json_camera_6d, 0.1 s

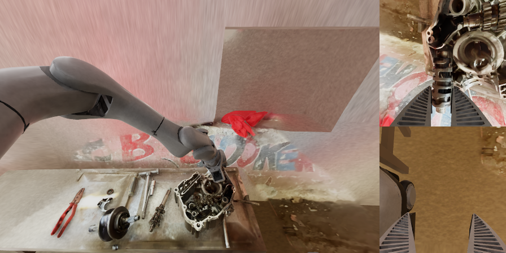R 433 650 544, 0 76 65, 100 0 0, 119. L 154 207 714, 35 44 83, -91 37 19, 40. Base. Camera 721, 0 -84 -54
{"right": {"position": [0.433, 0.650, 0.544], "rotation": [0.006, -0.653, 0.758, 1.000, 0.005, -0.003], "gripper": 0.119}, "left": {"position": [0.154, 0.207, 0.714], "rotation": [0.221, 0.817, -0.533, -0.910, 0.369, 0.188], "gripper": 0.040}, "base": [0.000, 0.000, 0.000]}

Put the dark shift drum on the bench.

{"right": {"position": [0.433, 0.650, 0.544], "rotation": [0.006, -0.652, 0.758, 1.000, 0.004, -0.004], "gripper": 0.119}, "left": {"position": [0.106, 0.200, 0.698], "rotation": [0.212, 0.801, -0.560, -0.924, 0.351, 0.153], "gripper": 0.029}, "base": [0.000, 0.000, -0.001]}
